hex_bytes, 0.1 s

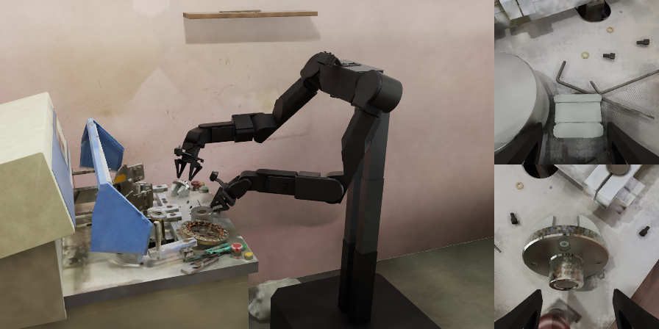R -259 767 1954, -26 87 -42, -86 -1 52, 57. L -130 805 1741, -75 66 7, 9 0 100, 53. Camera 834, 0 34 94, 100 0 0

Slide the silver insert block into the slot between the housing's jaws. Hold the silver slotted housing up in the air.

8038028288008008006E37F07FE818800800800795
